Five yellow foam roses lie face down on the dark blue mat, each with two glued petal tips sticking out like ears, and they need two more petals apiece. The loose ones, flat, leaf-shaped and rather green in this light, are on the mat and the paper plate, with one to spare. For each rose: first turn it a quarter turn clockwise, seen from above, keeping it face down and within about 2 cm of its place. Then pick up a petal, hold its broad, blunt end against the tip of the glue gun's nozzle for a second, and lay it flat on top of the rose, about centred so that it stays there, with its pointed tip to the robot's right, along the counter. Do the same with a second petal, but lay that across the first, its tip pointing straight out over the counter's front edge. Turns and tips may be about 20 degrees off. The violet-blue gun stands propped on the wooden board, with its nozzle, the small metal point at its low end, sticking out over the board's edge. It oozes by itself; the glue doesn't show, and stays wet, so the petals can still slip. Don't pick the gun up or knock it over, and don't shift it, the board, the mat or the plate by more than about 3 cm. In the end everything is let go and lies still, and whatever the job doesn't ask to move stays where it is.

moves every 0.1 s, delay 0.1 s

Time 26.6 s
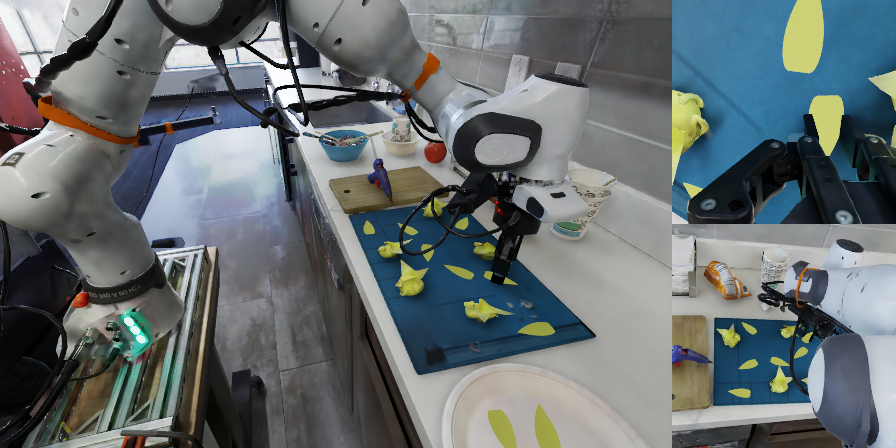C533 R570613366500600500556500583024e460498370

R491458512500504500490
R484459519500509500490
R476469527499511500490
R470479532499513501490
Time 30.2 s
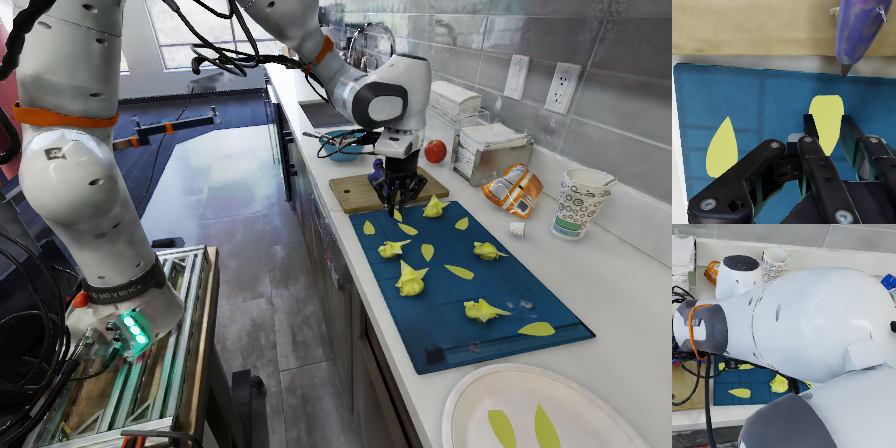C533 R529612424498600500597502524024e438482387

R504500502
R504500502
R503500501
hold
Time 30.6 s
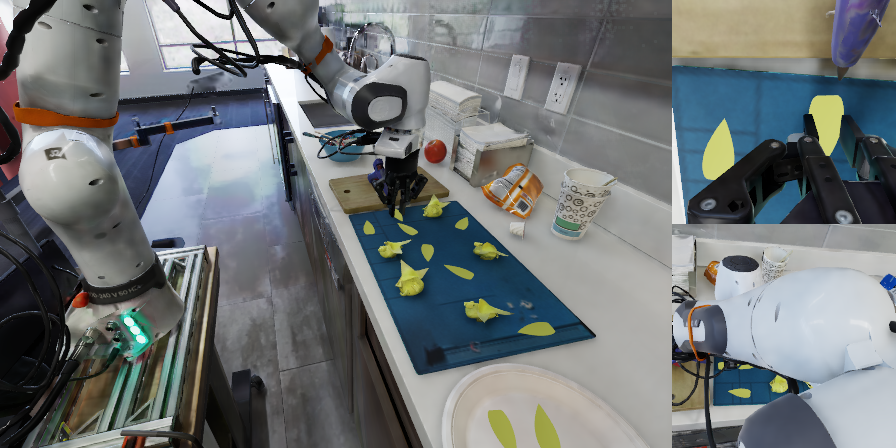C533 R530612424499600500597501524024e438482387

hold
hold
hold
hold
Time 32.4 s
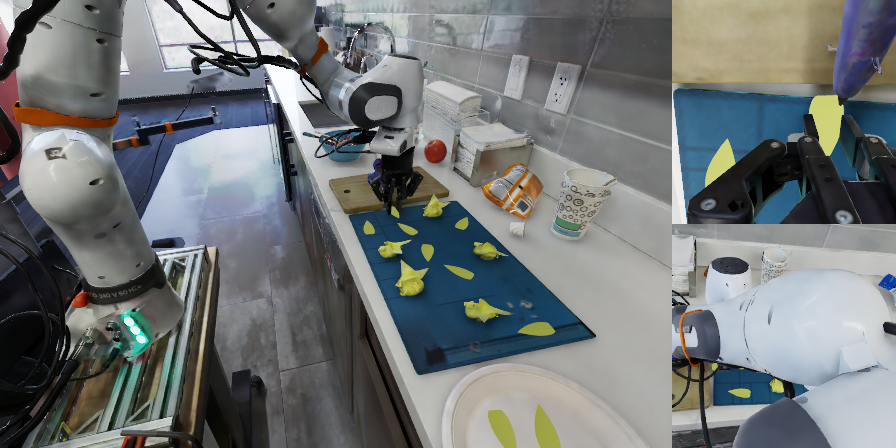C533 R529612428500600500597500525024e437482388

R502499501
R502499499
R502499498
hold
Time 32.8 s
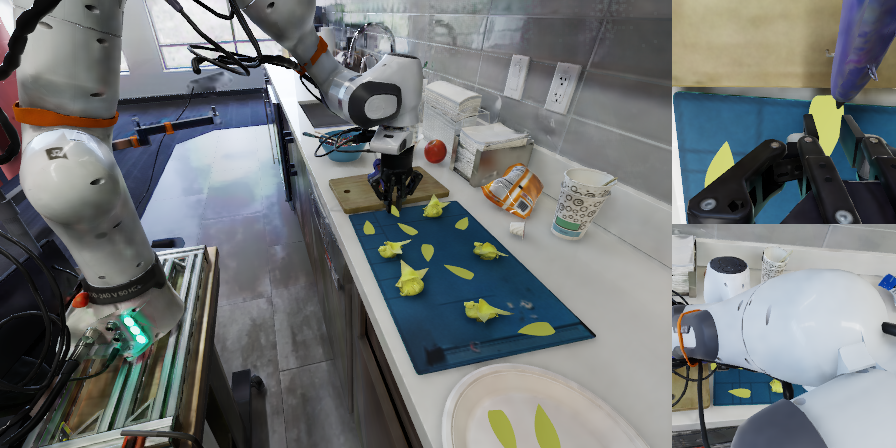C533 R529612429500600500597500525024e437482388

hold
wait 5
R500498501
R501495501501500500490
R502493502
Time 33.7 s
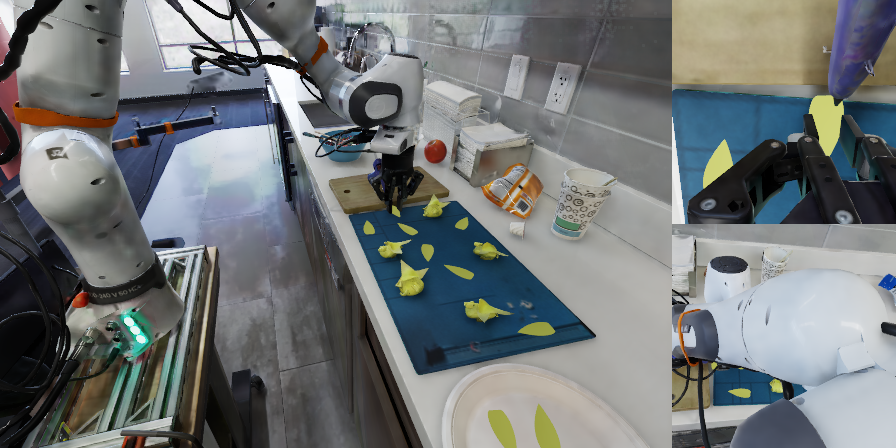C533 R529612429501600499597499524024e437483388

R501492502
R501492502501500500490
R500492501
R498493500
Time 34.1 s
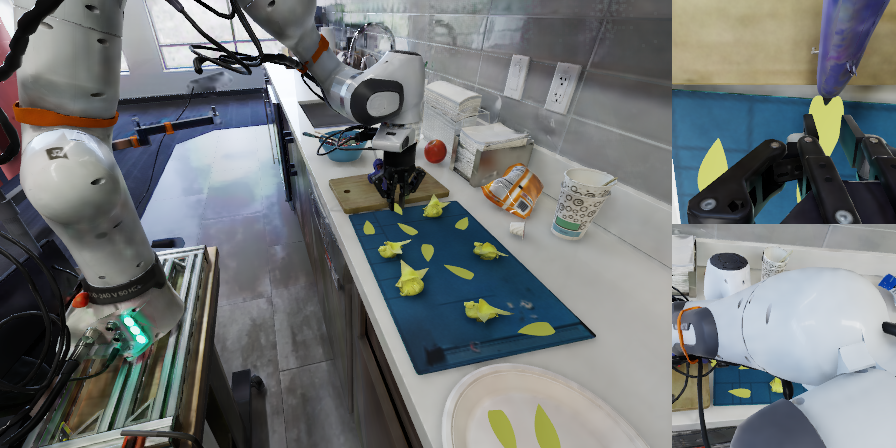C533 R531610429502600500597498524024e437483388

R497494500
R496495499
R496495499
R496495499
R496495499
R496495499
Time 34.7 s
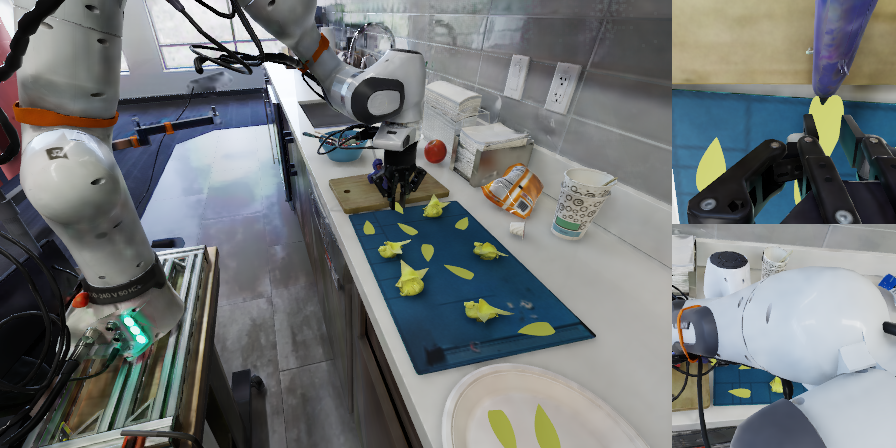C533 R531610429502600500597498524024e437482388

R497496500
R497497500
R498498500
R498500500
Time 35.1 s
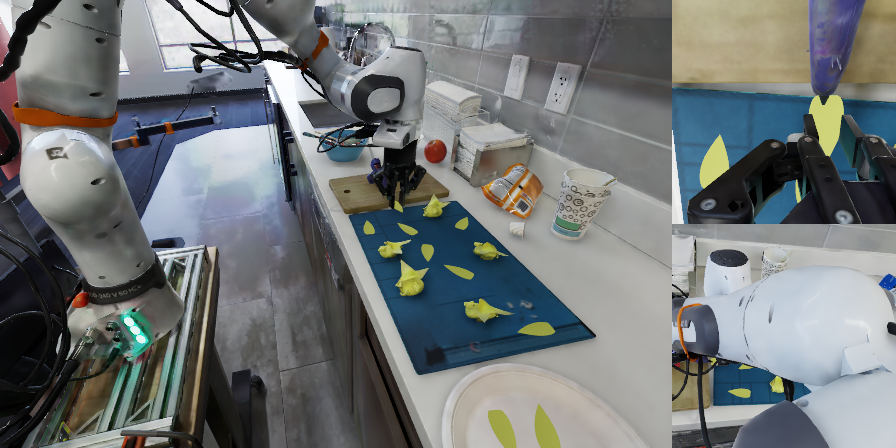C533 R531609429501600500597499524024e437482388

R498501499
R498501499
R498501499
hold
hold
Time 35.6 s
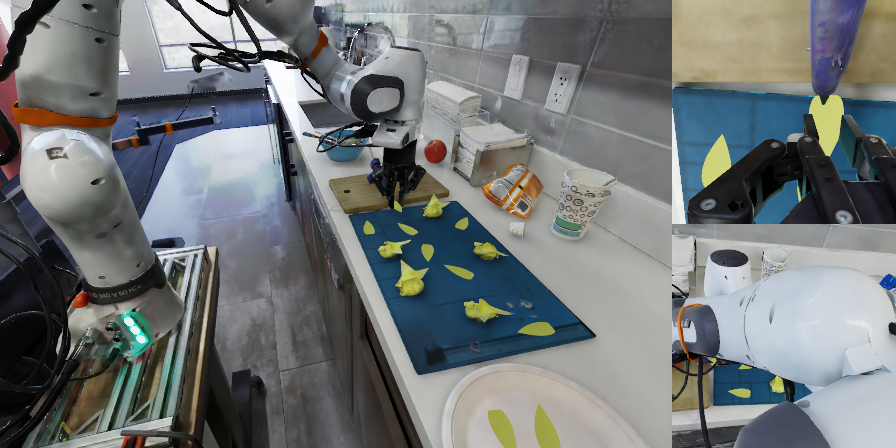C533 R530609429501600500597499524024e437482388

hold
hold
hold
hold
hold
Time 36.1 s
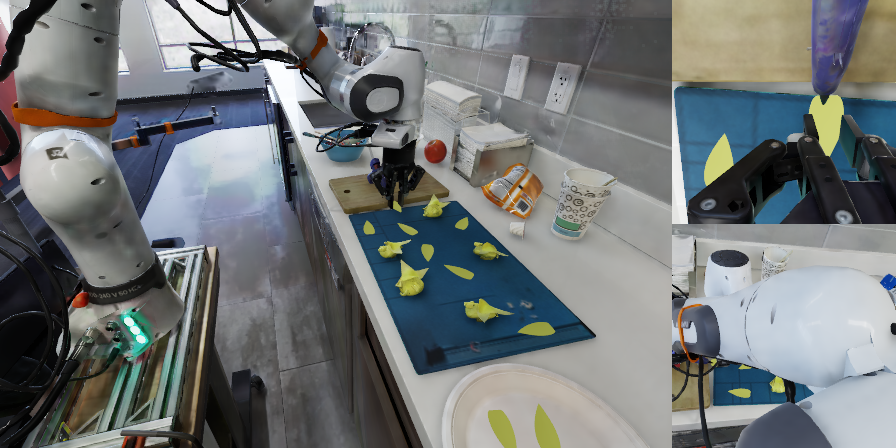C533 R530609429501600500597499524024e436482387

hold
hold
hold
hold
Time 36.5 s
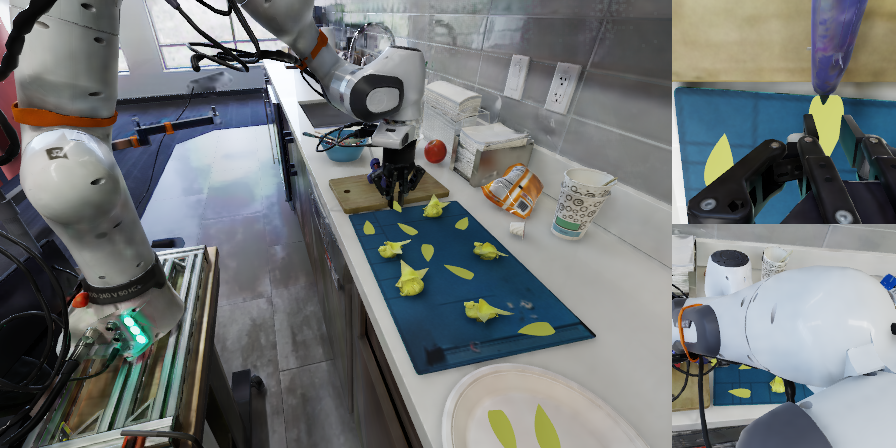C533 R530609429501600500597499524024e436482387

hold
hold
hold
hold
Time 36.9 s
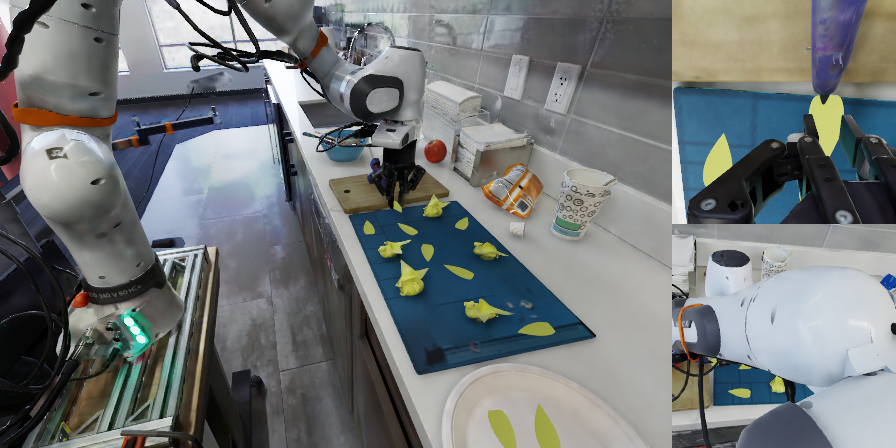C533 R530609429501600500597499524024e436482387

hold
R498503500
R497505499
R497506495
R498507492
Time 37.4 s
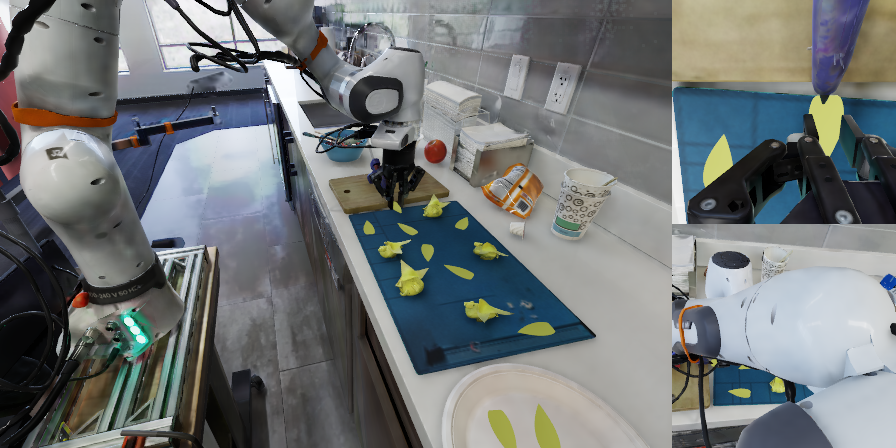C533 R530609429501600501597499524024e436482387

R501503489
R503500487
R504489488
R503480489499500501490
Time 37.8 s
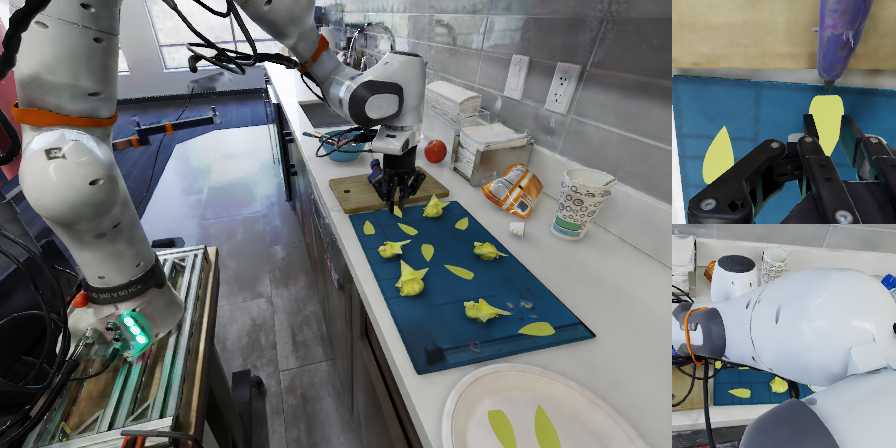C533 R530611426501600501597499524024e437481386

R505470488
R506464485
R515469477
R523476470498501502490
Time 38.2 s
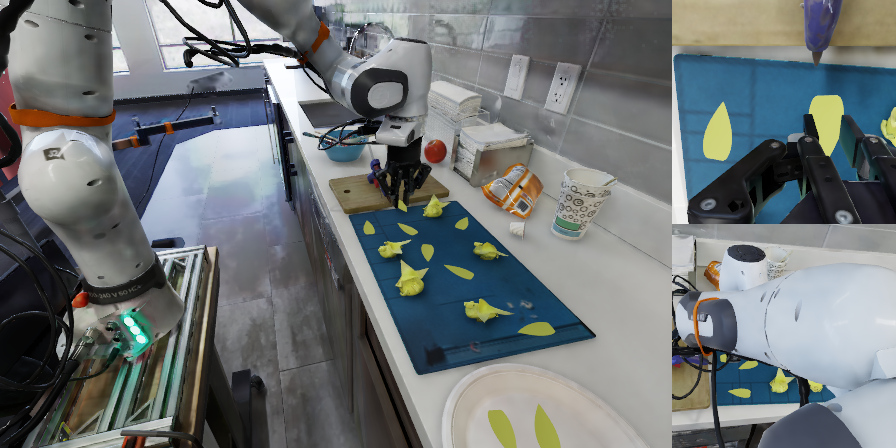C533 R532603423502600502597498524024e435480384

R529487466498501502490
R532494465497501503490
R534499467497501503490
R536503469498501503490
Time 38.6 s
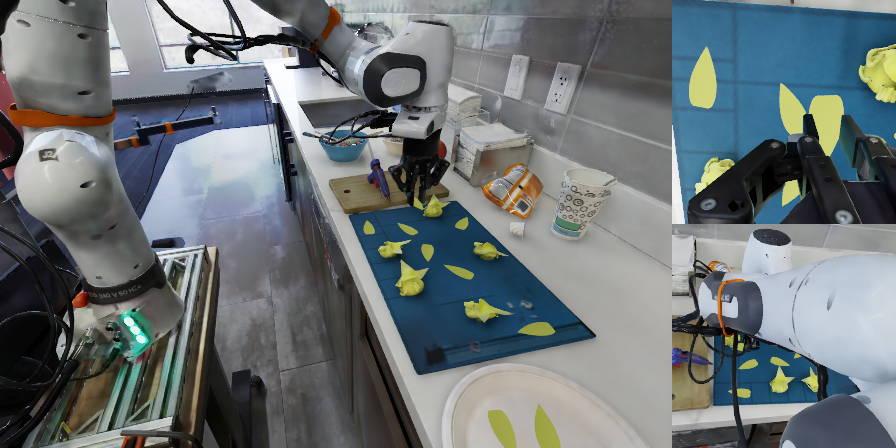C533 R540598412503600502597497523024e436479381

R537505471498502503490
R537506471498502503490
R538505471498501503490
R538505471498501503490
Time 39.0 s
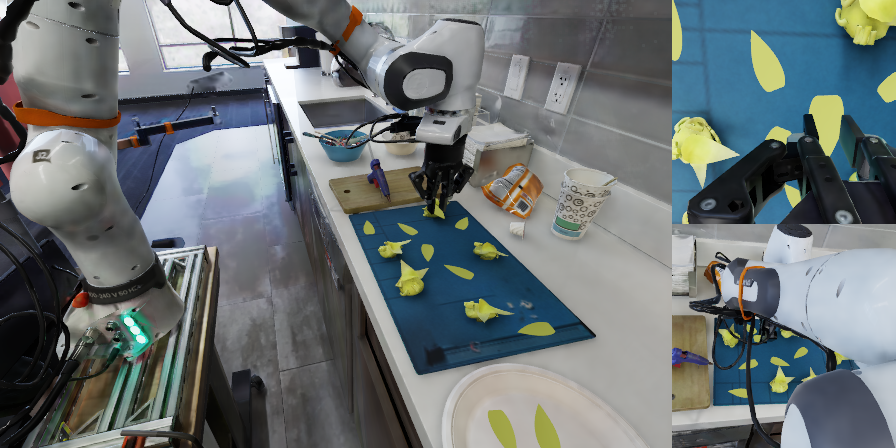C533 R549597402502600501598497521024e441482380

R538505471498501503490
R538505471498501503490
R537506472498501503490
R535507474498501503490
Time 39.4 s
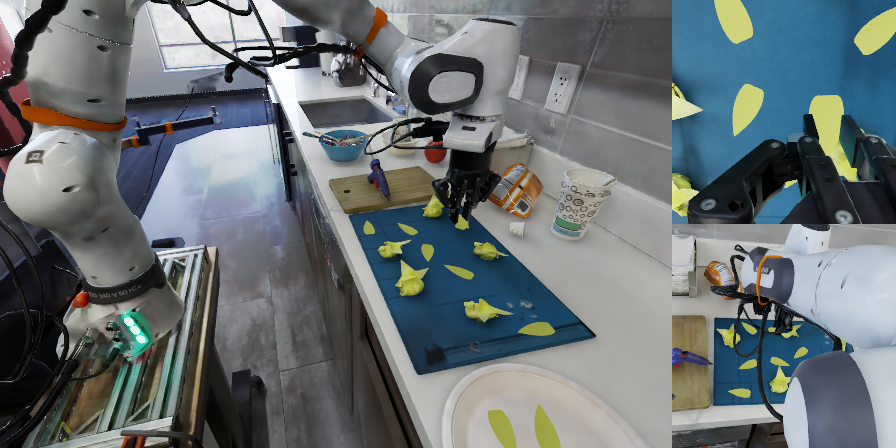C533 R559597393502600501598497520024e447486378

R528508482499501503490
R523510486499501503490
R520512489499501503490
R517512490498500503490
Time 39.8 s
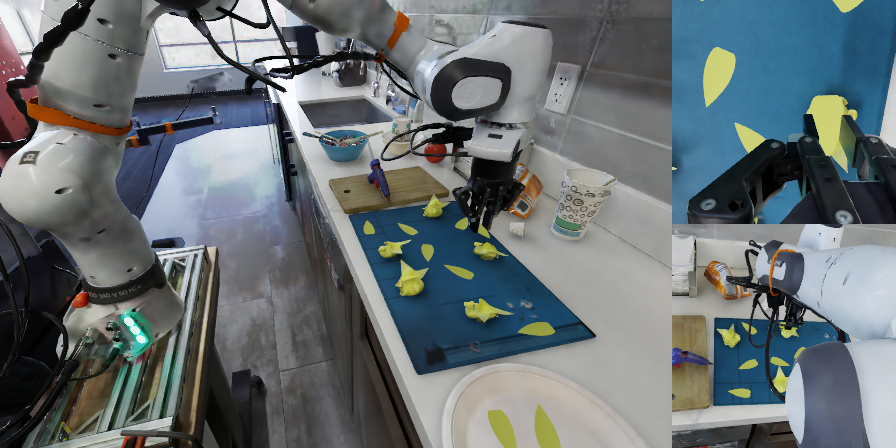C533 R566598386502600501598497518024e452490377

R513510494498500503490
R509512497498500503490
R506512499499500503490
R505513500499500503490
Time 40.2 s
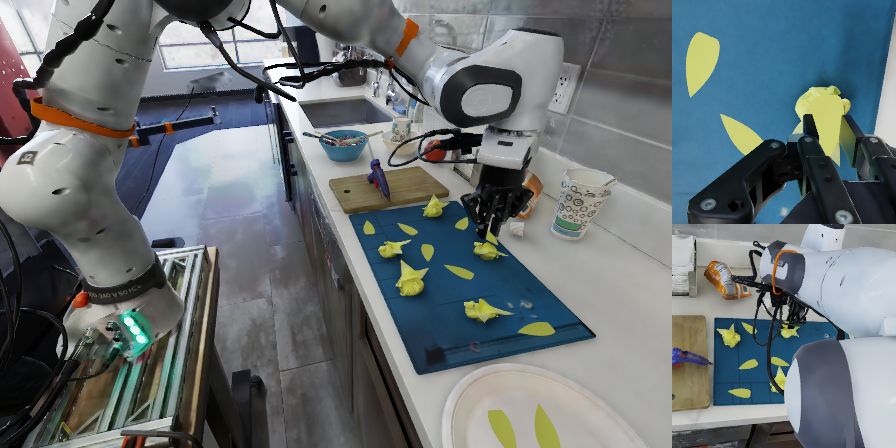C533 R569601384502600501598498518024e455493377

R504514500
R505514500
R505514500
R505511500
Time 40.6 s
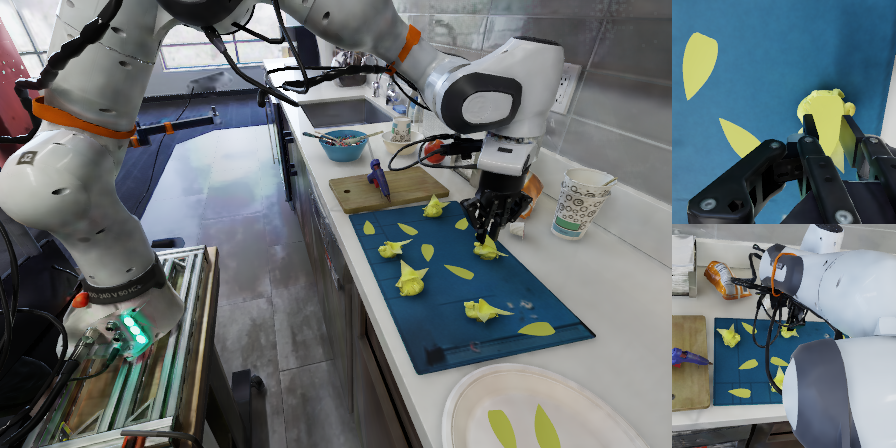C533 R568603383501600501598499518024e456495377

R506509501
R506506501
R506505501
R506505501
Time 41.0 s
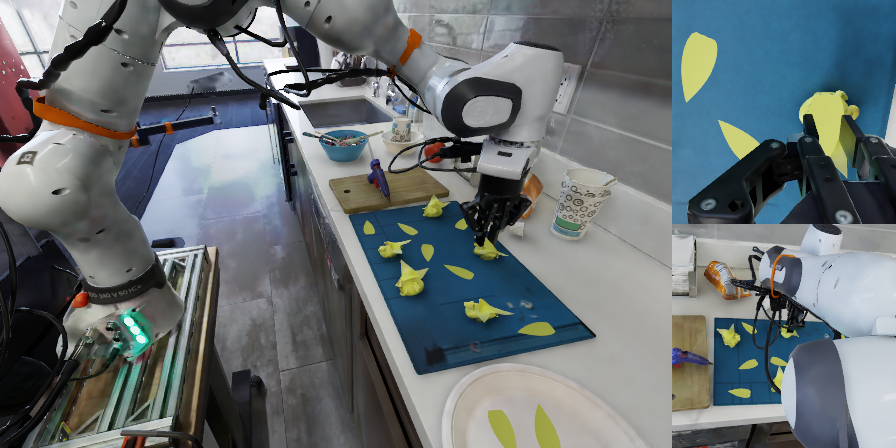C533 R568605383500600501598499518024e457495378

R506505501
R505505501
R503504500
R501502500
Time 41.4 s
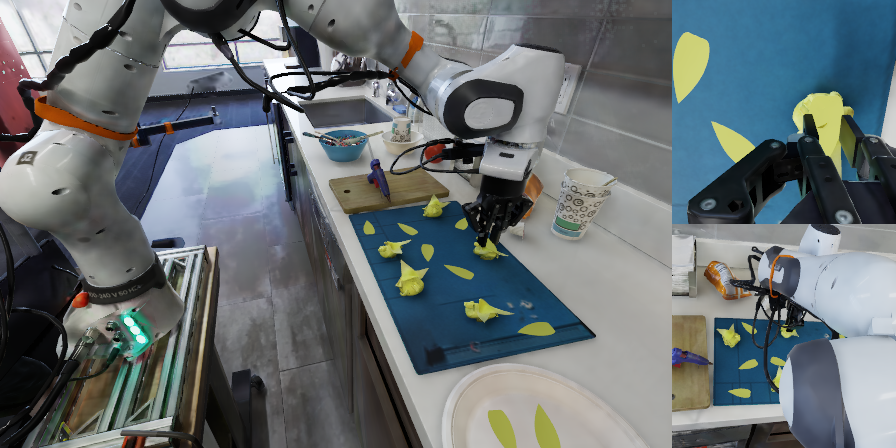C533 R570606384501600500598499518024e458497378

hold
R498498499
R498498499
R498498499
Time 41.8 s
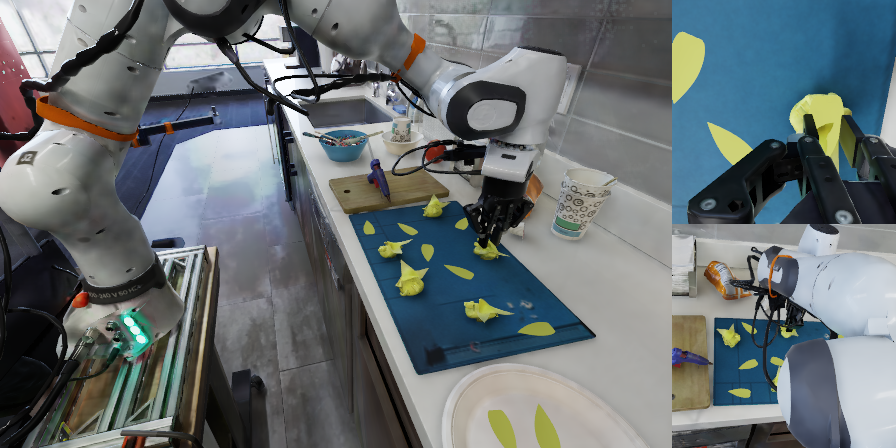C533 R570606384500600500598500518024e458498378

R498499500
R498499500
R498499500
R498499500
R498499500
R498499500
R498499500
R498499500
R498499500
R498499500
R498499501
R498499501
R498499501
R498500501
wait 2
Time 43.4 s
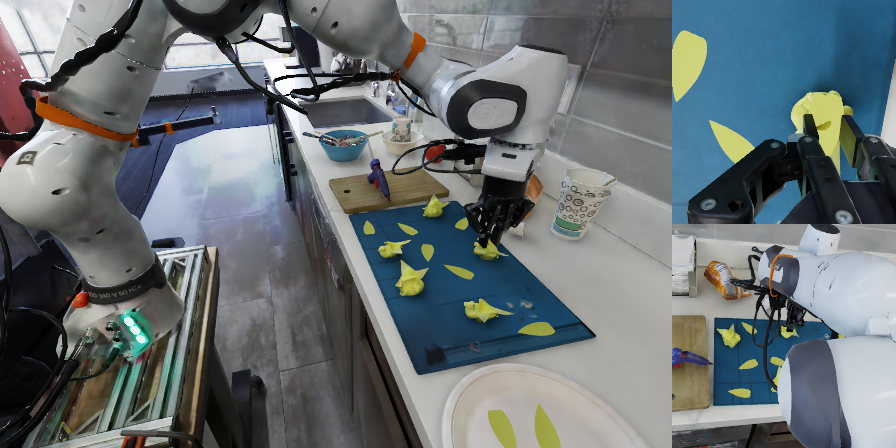C533 R570606383500600500598500518024e458497378

hold
hold
hold
hold
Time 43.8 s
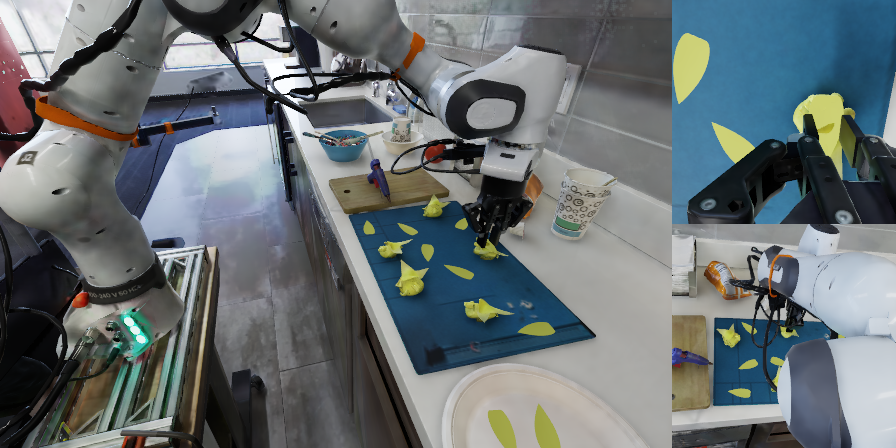C533 R570606384499600500598501518024e458497378

hold
R501500499500500500536
R501500499500500500536
R501500499500500500536
R501500499500500500527
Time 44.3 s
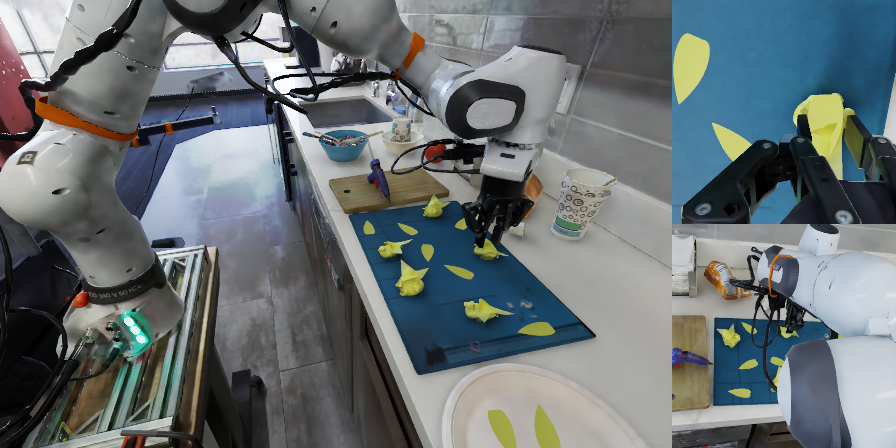C533 R570606384499600500598501518037e458497378

R501500499500500500519
R501500499500500500509
hold
hold
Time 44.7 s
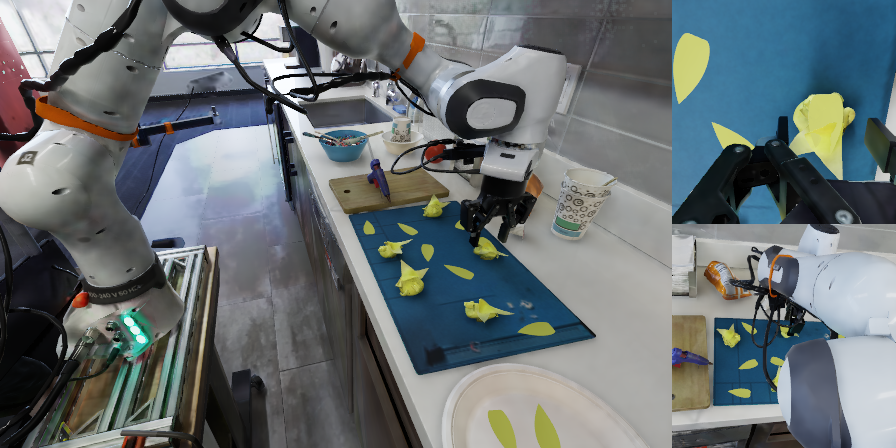C533 R570606384499600500598501518060e458497378

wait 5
R501493500
R501486500500498500500
R497479497500490500500
R492475494500482500500
R484479488499476500500
R477485482499473500500
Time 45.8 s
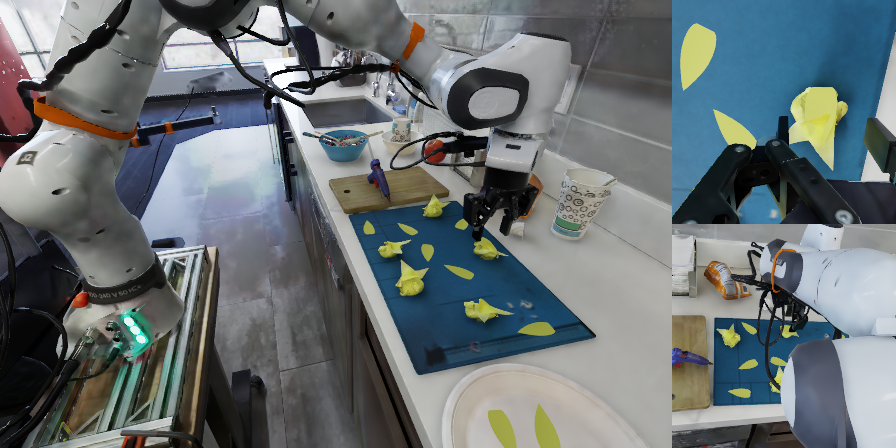C533 R570601383500600501596499526060e456495377

R470494479498471501500
R467499478499470500500
R467504479499470499500
R468507480499470499500
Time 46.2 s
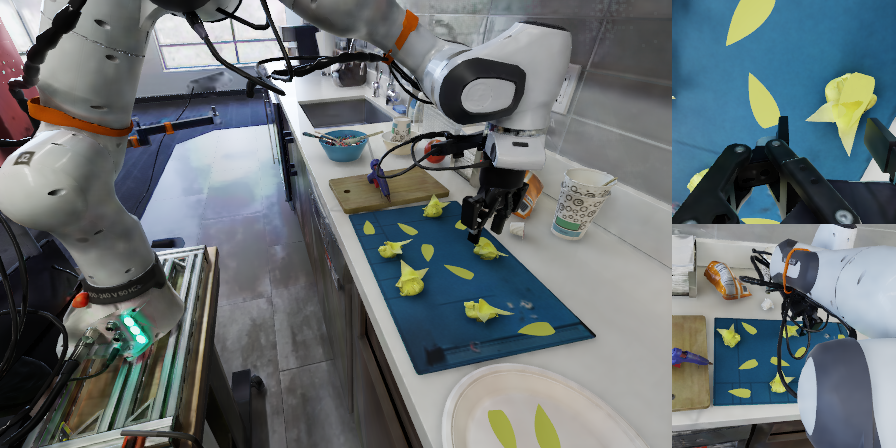C533 R563598377499600501586500550060e452490374

R471513483498472498500
R475518485498473498500
R483515490498480498500
R489517494499487498500
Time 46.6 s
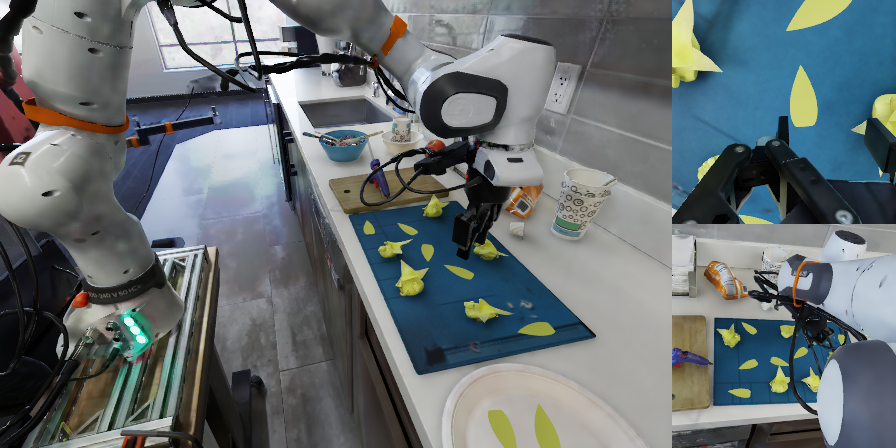C533 R556602372498600501571500570060e449486371

R495517497499492498500
R498517498499495498500
R500513499498496498500
R502513499498496498500
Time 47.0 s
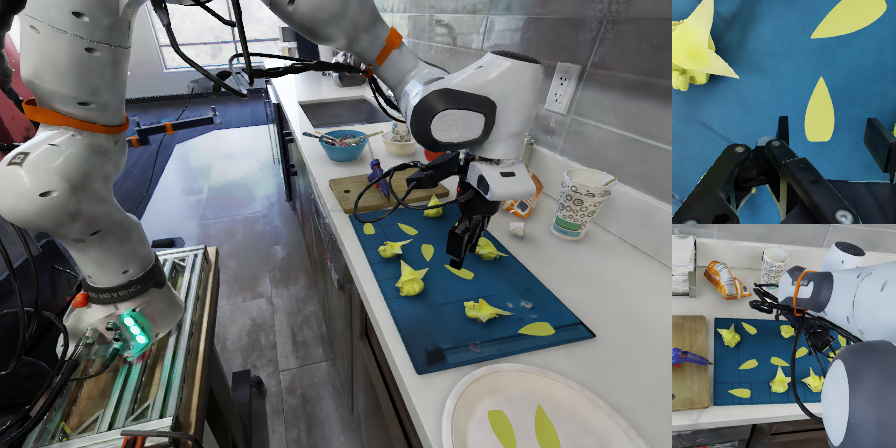C533 R553606371498600501567500574060e448486371

R504514499498496497500
R505515498498497497500
R505516498498497498500
R504516498499497498500
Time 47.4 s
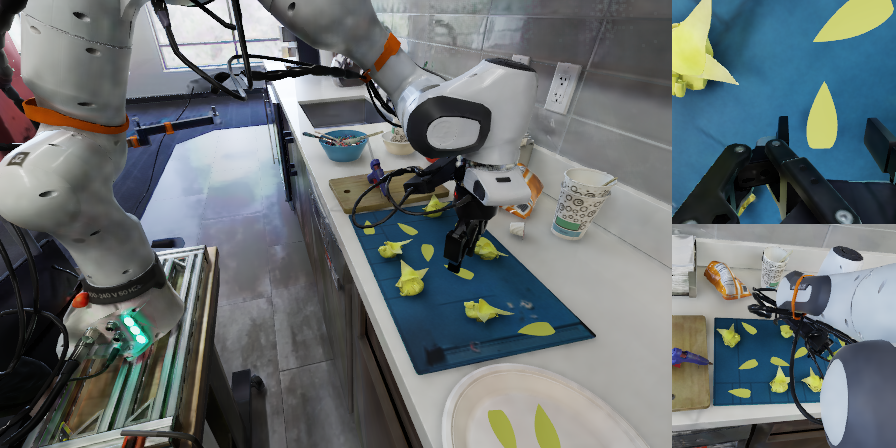C533 R553609371498600501567500574060e449486371

R505516499499497498500
R505513499499497498500
R505510499499497498500
R505508499499497498500
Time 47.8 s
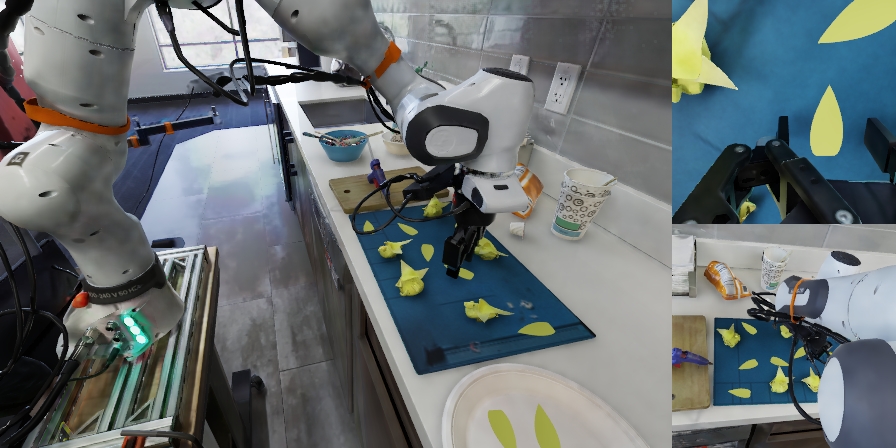C533 R552612371498600501567501574060e450487371

R505506500499497498500
R505506500499497498500
R505506500499497498500
R504505499499497498500
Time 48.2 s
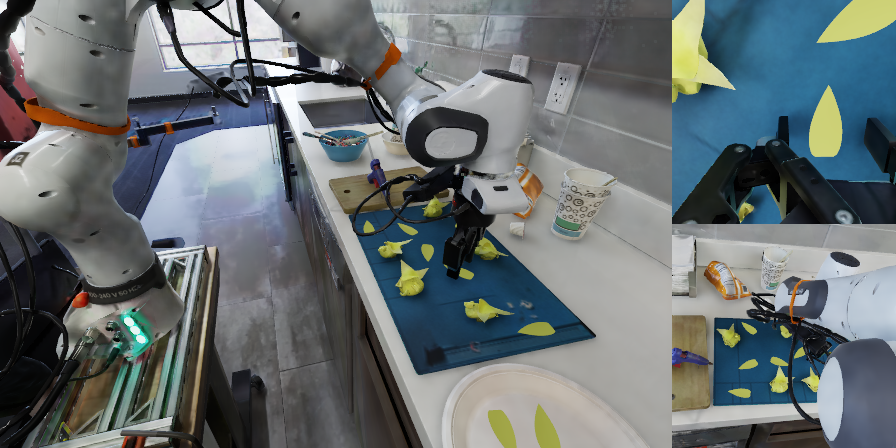C533 R553612371499600501566500575060e450487371

R503504498
R502502498
hold
hold
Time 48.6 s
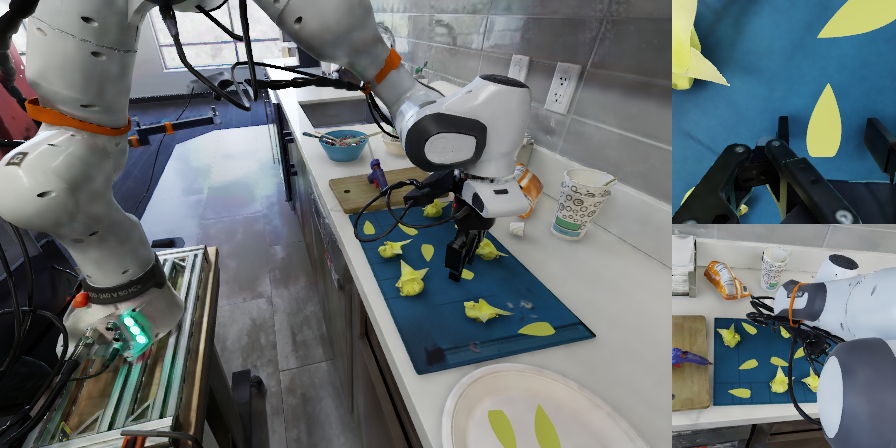C533 R554614371500600500565500576060e451488371

hold
hold
R500499500500501500460
R500499500500501500460
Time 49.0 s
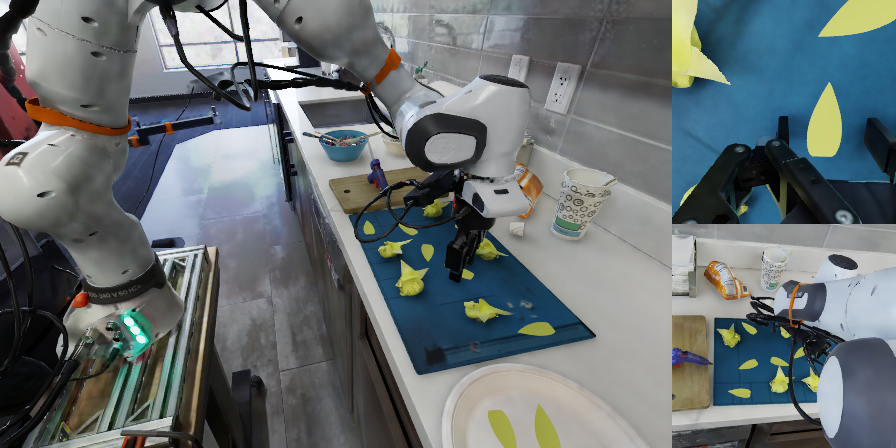C533 R554614371500600500564500577058e451488371

R500499500500501500460
R500499500500501500460
R500500502500501501463
R500501503500500501472
